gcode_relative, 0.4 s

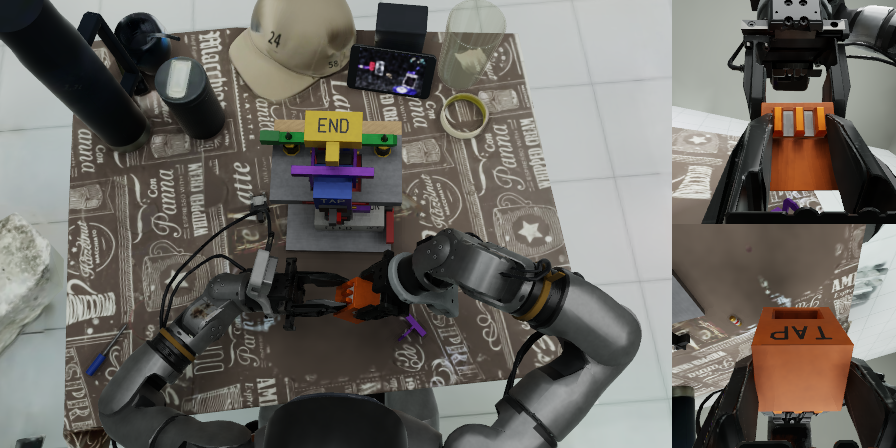R 198 -19 169, -15 58 -80, -96 9 25, 44. L 203 10 178, -2 -96 29, -96 10 25, 29. Camera 103 1 873, 27 2 -96, 1 -100 -2

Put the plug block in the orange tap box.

T1 G91 G1 X0.6 Y0.8 Z-0.8 A0.5 B-0.4 C0.0 S0.0
T2 G91 G1 X0.6 Y0.3 Z-0.1 A-0.1 B-0.2 C-0.1 S43.7
